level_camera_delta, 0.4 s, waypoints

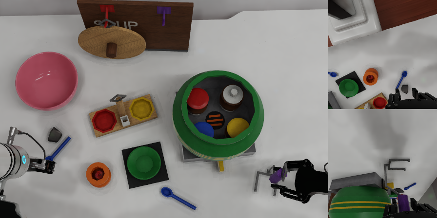R 248 943 152, -83 53 19, -22 1 -97, 33. L -248 867 170, 4 98 18, -98 0 22, 32. Camera 1040, 0 95 31, 100 0 0

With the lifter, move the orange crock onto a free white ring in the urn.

R532470492503487497501 L500500500500500500499
